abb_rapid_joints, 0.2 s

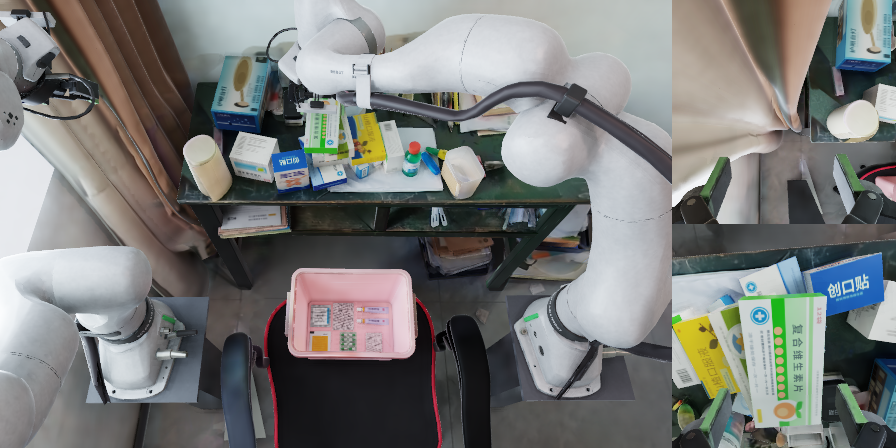R joints 48 32 1 -82 0 114 -127, 466 60 200, -1 0 -100, 4 100 0, 91. L joints 4 -62 7 -161 2 127 10, 351 534 383, 48 0 -88, 1 -100 0, 90. Camera -264 27 1083, 44 0 -90, 0 -100 -1
T_ROB_R: MoveAbsJ [48.3,32.5,0.6,-82.3,0.0,114.4,-126.8], vmax, fine, tool0;
T_ROB_R: g_MoveTo 90.8;
T_ROB_L: MoveAbsJ [4.4,-62.5,7.0,-160.8,2.2,127.2,10.0], vmax, fine, tool0;
T_ROB_L: g_MoveTo 90.1;

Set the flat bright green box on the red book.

T_ROB_R: MoveAbsJ [48.3,33.8,0.5,-82.9,0.0,116.6,-126.9], vmax, fine, tool0;
T_ROB_L: g_MoveTo 90.8;
